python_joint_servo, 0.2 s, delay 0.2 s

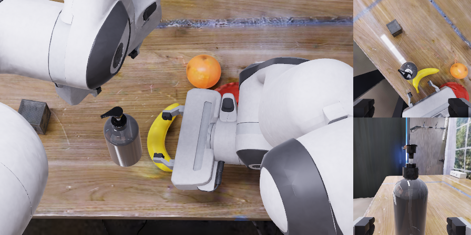R joints 22 24 -5 -141 113 110 -120, 426 33 124, 18 95 -25, 98 -18 1, 77. L joints 1 -14 -17 -132 -5 119 -19, 449 109 351, 0 0 -100, 76 -65 0, 76. Camera 9 11 1140, 41 0 -91, -1 -100 0
right.servo_j([0.392, 0.419, -0.095, -2.452, 1.978, 1.913, -2.091])
right.gripper.move(0.077)
left.servo_j([0.015, -0.239, -0.303, -2.312, -0.082, 2.078, -0.324])
left.gripper.move(0.076)

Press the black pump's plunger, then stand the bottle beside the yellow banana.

right.servo_j([0.387, 0.401, -0.096, -2.468, 1.965, 1.912, -2.080])
right.gripper.move(0.078)
left.servo_j([0.015, -0.236, -0.303, -2.309, -0.081, 2.077, -0.325])
left.gripper.move(0.078)
